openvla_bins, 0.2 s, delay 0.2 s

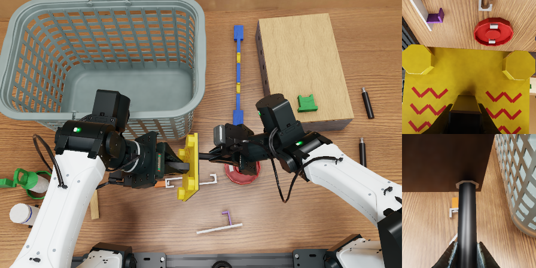R 31 51 780, -85 20 50, 0 -93 37, 14. L -49 70 708, 71 25 66, -3 -92 39, 17. Camera 895, -4 -34 -94

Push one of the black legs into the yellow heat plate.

128 128 128 128 127 127 0 128 128 128 128 128 128 0
